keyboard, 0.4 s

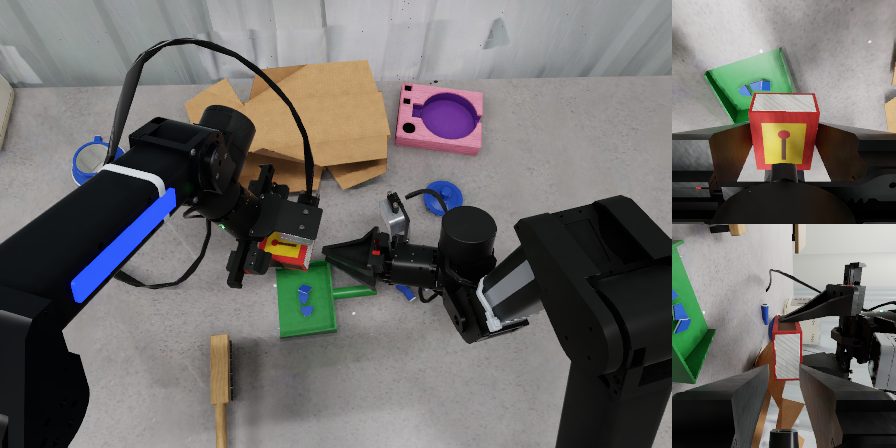R 3 618 212, -97 18 19, -17 -98 5, 26. L -69 626 229, 42 90 -9, 20 0 98, 52. Camera 740, 1 92 39, 100 -1 0

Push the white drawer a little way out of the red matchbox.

R> x21 L> x7
